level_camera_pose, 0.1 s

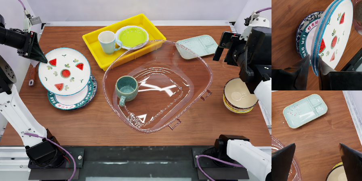R 347 504 457, 17 42 89, 98 3 -20, 87. L -379 562 479, 63 74 22, 73 -47 -50, 14. Camera 722, -1 86 51, 100 1 0
R587626364517542589598503480087 L405641370563574522573453450014

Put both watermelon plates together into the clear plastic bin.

L405640371564573523572453450000
